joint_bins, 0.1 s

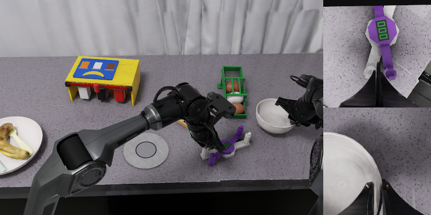R joints -18 93 -71 4 47 14, 383 -405 68, 43 -11 -90, -52 -84 -15, 9. L joints -57 120 -116 2 68 -1, 283 -129 82, 25 -31 -92, -82 -57 -3, 0. Camera -251 0 726, 72 0 -69, 0 -100 0

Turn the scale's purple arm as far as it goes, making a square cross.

128 128 128 128 128 128 0 128 128 128 127 128 128 0
